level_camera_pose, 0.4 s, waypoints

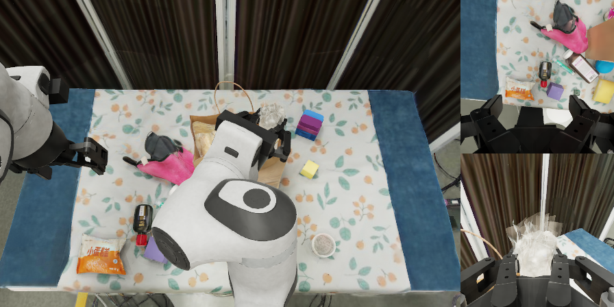R 70 536 307, 46 40 79, 86 -1 -50, 31. L -282 516 194, 0 100 0, 100 0 9, 85. Camera 860, -1 92 40, 100 2 0
R518634327546540579586499450031 L430629298500600500600500509085

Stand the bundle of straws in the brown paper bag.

R517641327546540579587499450020
